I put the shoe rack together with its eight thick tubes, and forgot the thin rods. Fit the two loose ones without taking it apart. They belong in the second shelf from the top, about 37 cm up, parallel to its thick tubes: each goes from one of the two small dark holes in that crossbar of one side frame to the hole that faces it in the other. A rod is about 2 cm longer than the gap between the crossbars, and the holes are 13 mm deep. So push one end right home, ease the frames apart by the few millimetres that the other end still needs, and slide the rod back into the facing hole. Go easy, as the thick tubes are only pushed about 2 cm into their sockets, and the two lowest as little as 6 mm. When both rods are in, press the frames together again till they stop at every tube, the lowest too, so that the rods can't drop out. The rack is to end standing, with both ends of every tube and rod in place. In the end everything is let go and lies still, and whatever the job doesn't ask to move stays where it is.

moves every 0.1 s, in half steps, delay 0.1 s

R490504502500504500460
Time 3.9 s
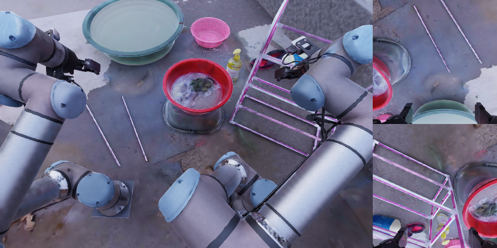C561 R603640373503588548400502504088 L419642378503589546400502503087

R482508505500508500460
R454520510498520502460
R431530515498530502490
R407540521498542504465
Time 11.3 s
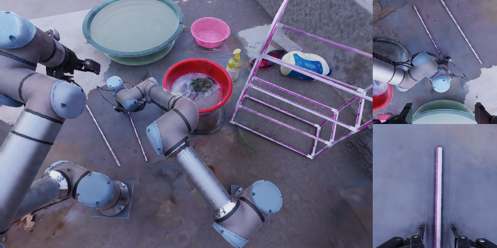C561 R415782424496600508590500543038 L419642378503589546400502503087

R500496504
R500496504
R502496502
R502496502
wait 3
R500500500
R500504500
R500510500
R500514502
R500518502
R500518502
R498514502
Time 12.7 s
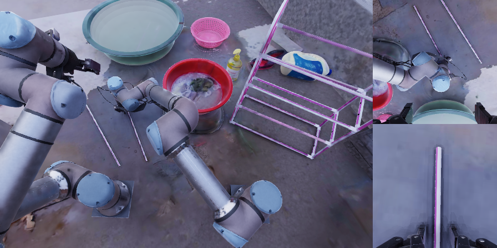C561 R415783424496600508590500543038 L419642378503589546400502503087

R498510500
R498506500
hold
hold
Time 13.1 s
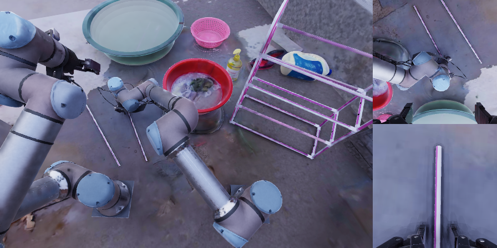C561 R415784424496600508590500543038 L419642378503589546400502503087

R500502500500502500462
R500500500500502500462
R500500500500502500462
hold
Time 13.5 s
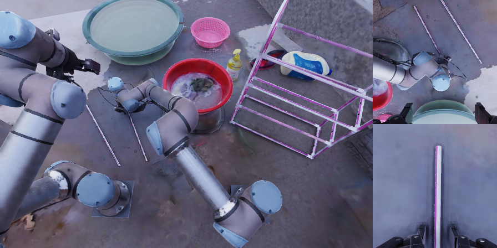C561 R415784424496600508590500543031 L419642378503589546400502503087

R502496498500500500476
R504492498500500500491
R504492498500500500492
R502492498500500500492
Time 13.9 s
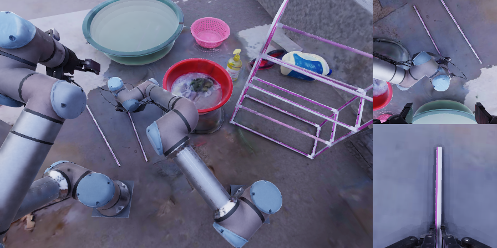C561 R415784424496600508590500543008 L419642378503589546400502503087

R502492500
R500492500
R500492502
R500492502
R500494502
R500494502
R500494502
R500494502
R500494500
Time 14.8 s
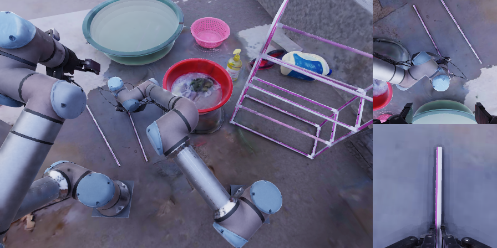C561 R415783424496600508590500543008 L419642378503589546400502503087

hold
hold
hold
hold
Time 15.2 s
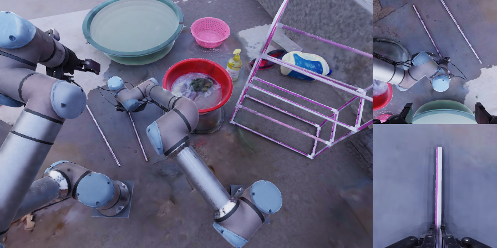C561 R415783424496600508590500543008 L419642378503589546400502503087

hold
R500492496500500496492
R500480492
R505450480500500490492
R508422470501502486492
R532388458501502484492
R555366447501502484492
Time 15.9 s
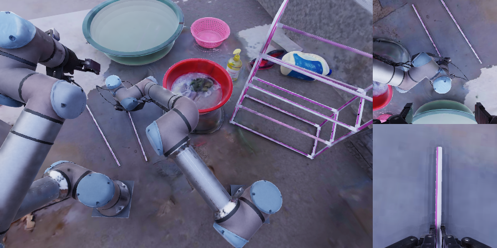C561 R416778422500600508591497542008 L419642378503589546400502503087

R585346440501502486492
R609334434501500490492
R629328431502500494492
R643326433
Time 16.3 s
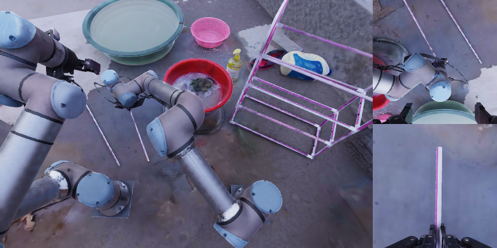C561 R424760416505600508590492542008 L419642378503589546400502503087

R653328436
R659330436
R663332436502500500492
R665334436
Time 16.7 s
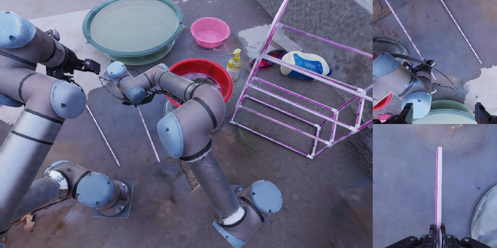C561 R442739408506599509590491542008 L419642378503589546400502503087

R667336436502500502492
R669340437
R673344437502500504492
R677348437
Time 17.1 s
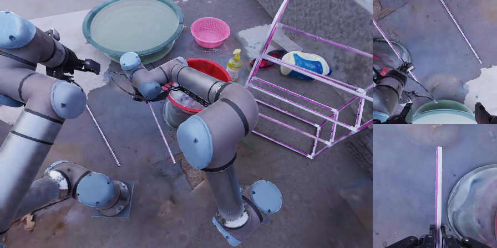C561 R462718401506599510590491542008 L419642378503589546400502503087

R683354439
R687360441
R693368442500502502492
R695372442
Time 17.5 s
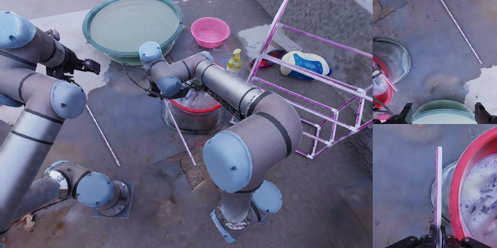C561 R484700394504599511591492542008 L419642378503589546400502503087

R699378444500504502492
R701382444
R703384444500504504492
R703388442
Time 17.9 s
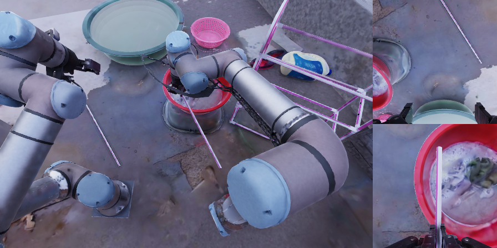C561 R508684387503599511591492540008 L419642378503589546400502503087

R705390440
R705392438500504504492
R707396438502504504492
R707398438502504506492
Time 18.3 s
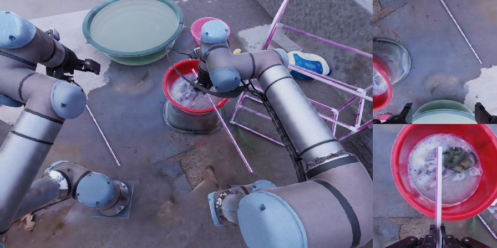C561 R533670381502599511592494539008 L419642378503589546400502503087

R709400437504504506492
R709402437504502506492
R709402439504502506492
R709398443506502508492
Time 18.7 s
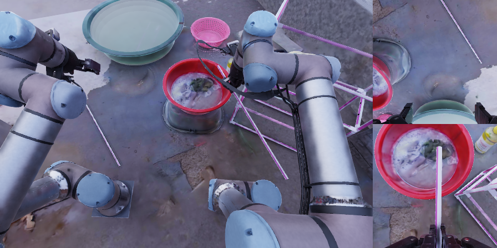C561 R559658374500599512593496538008 L419642378503589546400502503087

R706396454506502508492
R704394462506502508492
R689398481506502506492
R674402499506502506492
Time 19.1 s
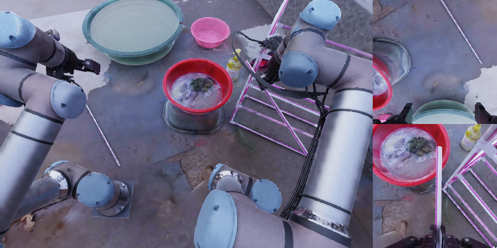C561 R584646368497599515593498537008 L419642378503589546400502503087

R647408525506500506492
R629414548504498506492
R600420569504496506492
R576424584504496506492
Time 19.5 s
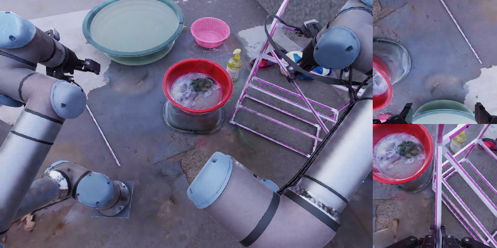C561 R602634370495598517593499537008 L419642378503589546400502503087

R552438580502496504492
R532452571
R518470549
R508482532
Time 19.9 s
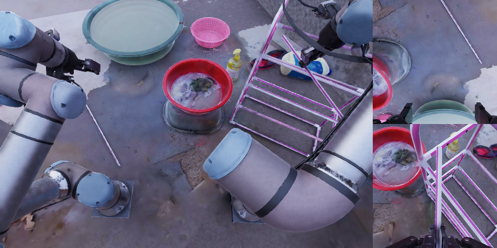C561 R610626379493598519592500538008 L419642378503589546400502503087

R505490518
R502496510
R500498506
R500500504
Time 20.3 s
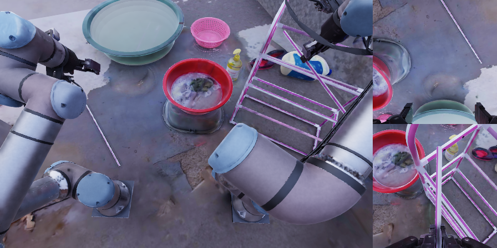C561 R610625382492598519592500538008 L419642378503589546400502503087

hold
hold
R503500514500496500492 L510502503500500498460
R505500524 L522506507498502498460
R513502553502488498492 L555514517498504494460
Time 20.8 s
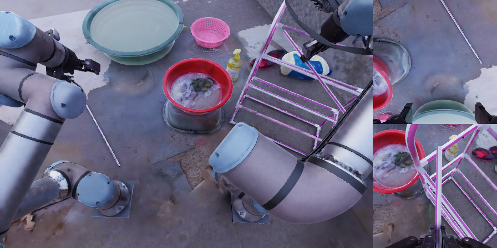C561 R611625382492598518592500539008 L419642378503589546400502503087

R520502581502482496492 L583522528496506490490
R528504611502474494492 L626534542493510484467
R533504635502470492492 L661544552491512480483
R537506648501466490492 L689552559489516477500
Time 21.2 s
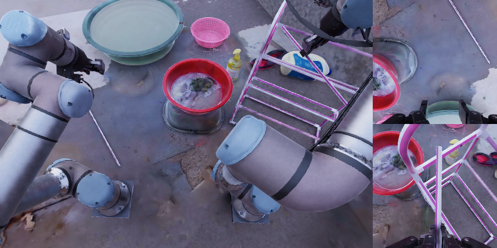C561 R613625391492598519589499545008 L428644381508589545400506506047

R540506658503464490492 L707556564487516475500
R542512658506464492492 L718558567487518473500
R544516658506464494492 L724560569485518473500
R543526640508468496492 L726560569487518471500
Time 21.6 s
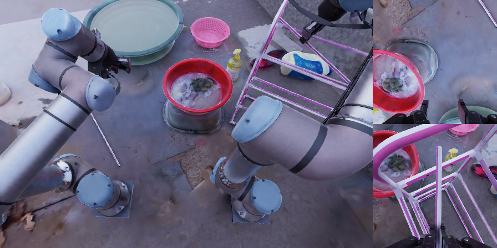C561 R617625409493598519582495557008 L452651389520590540402516512045

R544534624508472498492 L728556571487518471500
R545546598510476500492 L728558571487518471500
R548556576512480501492 L728558571487518471500
R555566549512484501492 L728558571487518473500
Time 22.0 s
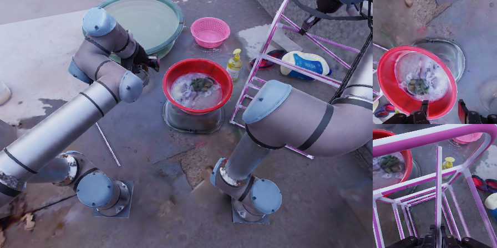C561 R622629424492597521574492566008 L479658398533589532406529518045

R563576527512486501492 L728558571487518473500
R578586500510488500492 L728558571487518473500
R589594482508488498492 L728558571487518471500
R583598470506488494492 L728558571487518471500
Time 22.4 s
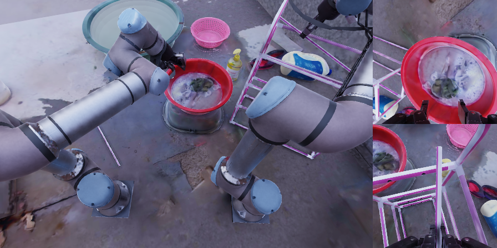C561 R630638429490596525570489571008 L506665407545586524411540523045

R574600464503486490492 L728558571487518471500
R547608472499486488492 L728560571487518471500
R525612479497484484492 L728560571487518473500
R494624492495482482492 L728562571487518473500
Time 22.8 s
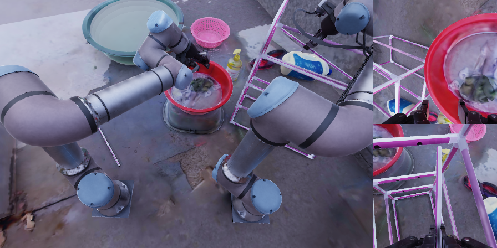C561 R638650426492596526565485574008 L533671415557581516419552526045

R468632504495482480492 L726562569487518473500
R447640517495480480492 L726564569487518473500
R435646525495480482492 L724566569487518473500
R437642531495480486492 L720570569487516473500
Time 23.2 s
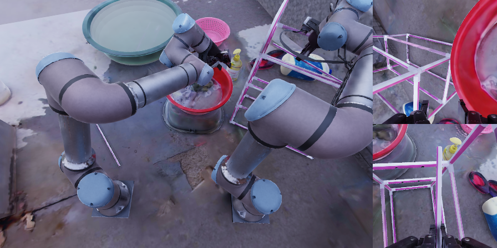C561 R636665426497597524559482579008 L561679424567574507428563529045

R442640535496480490492 L716574567489516473500
R455616530496484494492 L691574559489514477500
R467592524498488498492 L671572552491514478500
R481562515498492498492 L630560540493510484500
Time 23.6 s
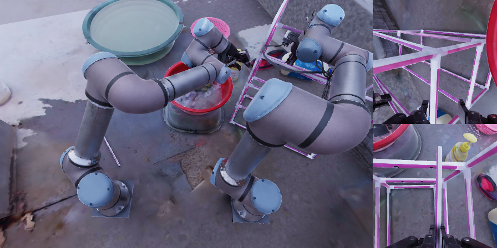C561 R629681430500597523551481584008 L586687432575566499437572530045

R488538509 L598548529495508488500
R494522504 L561532519498506492500
R498512502 L537520510
R498508500 L520510505
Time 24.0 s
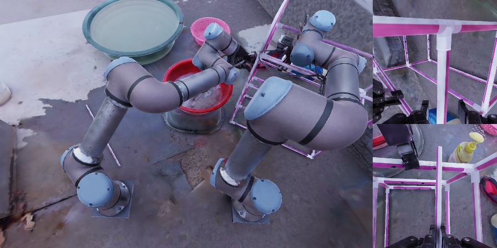C561 R627687431500598522549481585008 L599693436578562494442576530045

R500504500 L510506501
L506502500
hold
hold
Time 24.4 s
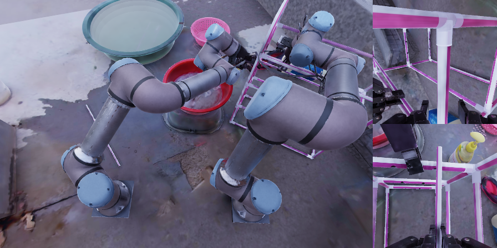C561 R627687431500598522549481585008 L601694437579561494443576531045

hold
R504502498 L504502498500500500460
R506502498 L506502498500500500460
R510504496 L506502498500500500460
R514506493 L504502498
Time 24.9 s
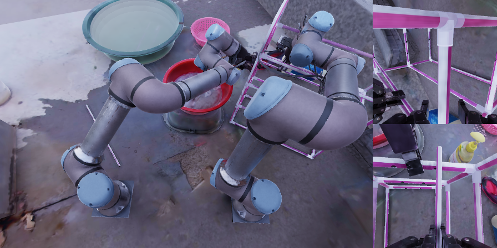C561 R627687431500598522549481585008 L601694436579561493443576531041

R516506493 L502502500500500500464
R516506493 L500502500500500500480
R512506495 L500500500500500500483
R510504498 L500500500500500500483
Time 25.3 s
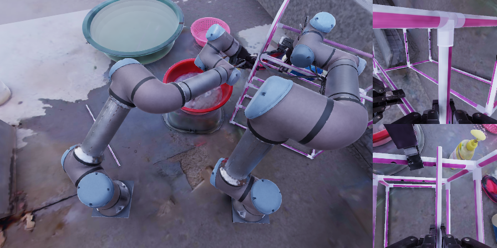C561 R629688431500598522549481585008 L602694436579561493443576531016

R506502498 L500500500500500500483
R504502500
hold
hold
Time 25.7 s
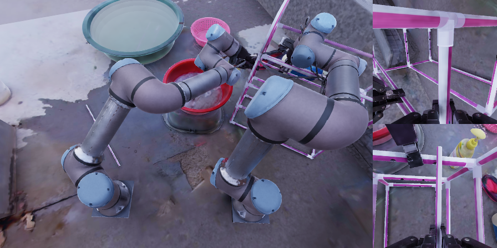C561 R630689430500598522549481585008 L602694436579561493443576531016

hold
R504500498
R504502496
R504502496
R504500496
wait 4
R502498500
R502498500
R504498500
R504500500
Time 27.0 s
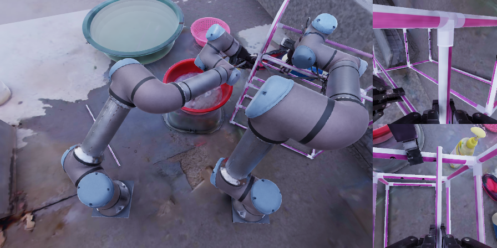C561 R630689430500598522549481585008 L602694436579561493443576531016

R506500500
R506498500
R506498498
R504498498
R504498498
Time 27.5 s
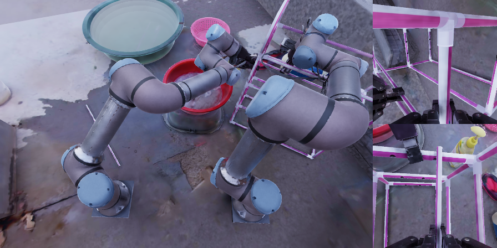C561 R631689430500598522549481585008 L602694436579561493443576531016

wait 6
R496500502
R494500504
R494500504
R492500504
R494500504
R496500504
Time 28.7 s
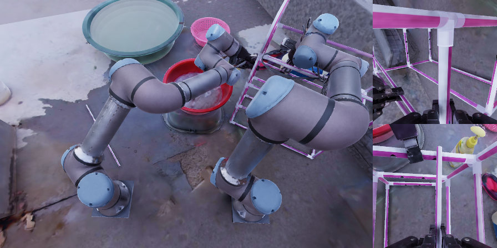C561 R631689429500598522549481585008 L602694436579561493443576531016

R498500504
R498500502
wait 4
R502500500
hold
R504500500
R506500500
R506500498
R508500498
R508500498
R508500498
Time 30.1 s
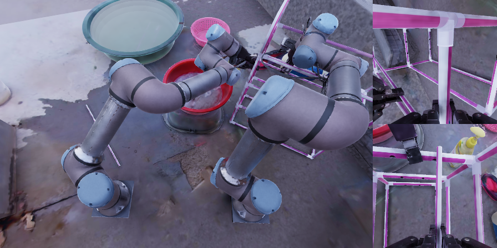C561 R631688430500598522549481585008 L602694436579561493443576531016

R508500498
R506500498
R504500498
hold
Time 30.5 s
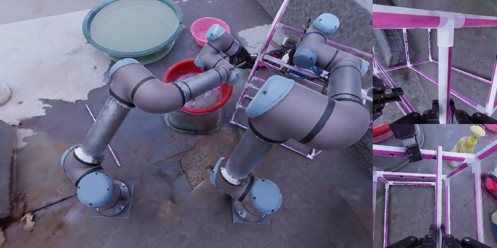C561 R632688430500598522549481585008 L602694436579561493443576531016

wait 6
R502500498
R504500498
R506502496
R508502494
R508504492
R510504492500498500492
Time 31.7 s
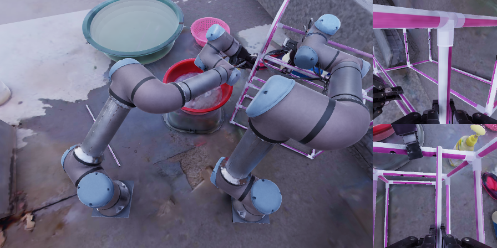C561 R633689429500598522549481585008 L602694436579561493443576531016

R510506492
R510506492
R508508494
R506510494
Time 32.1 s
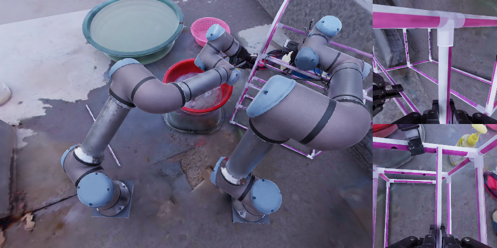C561 R634690428500598521548481586008 L602694436579561493443576531016

R504512496
R502514498
R500512500
R500512500
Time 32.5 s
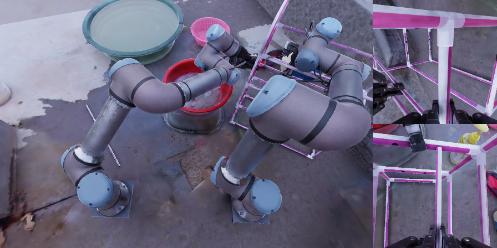C561 R634691427500598522548481586008 L602694436579561493443576531016

R500510502
R500508502
R500506502
R500504502
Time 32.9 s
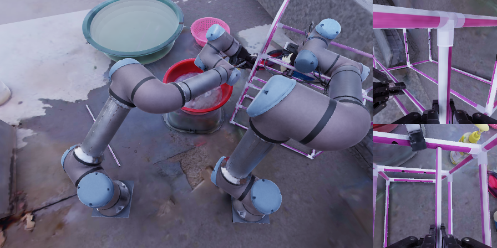C561 R634692427500598522548481586008 L602694436579561493443576531016

hold
hold
hold
hold
hold
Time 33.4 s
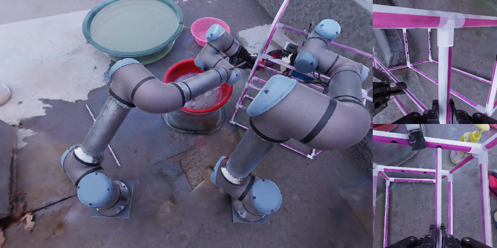C561 R634692427500598522548481586008 L602694436579561493443576531016

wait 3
R498500500
hold
hold
R498500500
hold
hold
R498500500
hold
R496500500
R496500502
R496500502
R496500502
R496500502
hold
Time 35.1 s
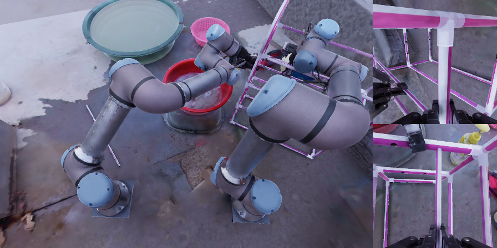C561 R633692428500598522548481586008 L602694436579561493443576531016

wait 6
R498500500
hold
R496500502
R496500502
R496500502
hold
hold
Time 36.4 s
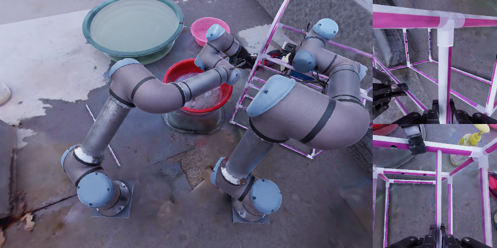C561 R633692428500598522548481586008 L602694436579561493443576531016

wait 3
R500500500500500500530 L500500500500500500529
R500500500500500500530 L500500500500500500529
R500500500500500500530 L500500500500500500529
R500500500500500500530 L500500500500500500529
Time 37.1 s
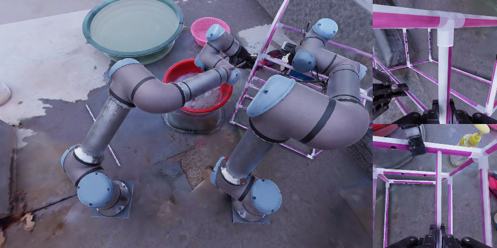C561 R632692428500598522548481586014 L602694436579561493443576531017

R498490496502498500519 L492494498500498500527
R494478494504498498500 L482488499500498502510
R485446489506492498500 L456472496498494504500
R477418483508486498500 L432452493498490504500
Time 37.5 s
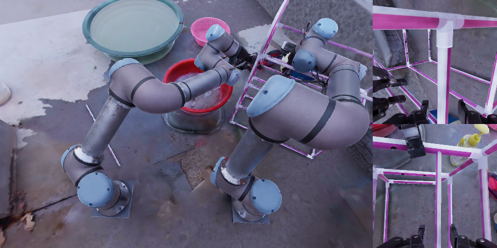C561 R632691428500598522548480586038 L601694436578562494443576531045

R469376480504476502500 L393432489498486506500
R463338480500466504500 L363416485496482508500
R452312470496458506500 L335404480497478510500
R444296461494452508500 L317396477497476512500
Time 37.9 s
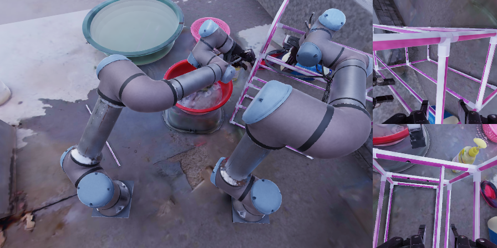C561 R629678426498597524540479589038 L590687435577564497439575527045

R431294443496448506500 L305394476497474514500
R418296430498446506500 L296394474497474514500
R408316413502446506500 L292394474497474516500
R397336401506446506500 L292396472495474516500
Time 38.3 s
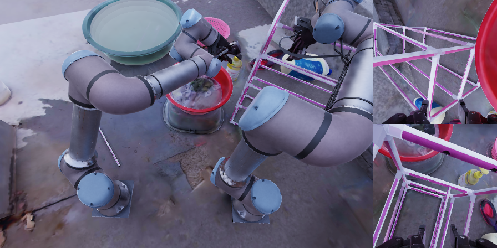C561 R621654421490597521521482596038 L568674432573568504433572519045

R388378391510448503500 L290396472495474516500
R382416384516450503500 L290396472495474514500
R368466376520450503500 L290396472497472514500
R355508371522450503500 L290396470497472514500
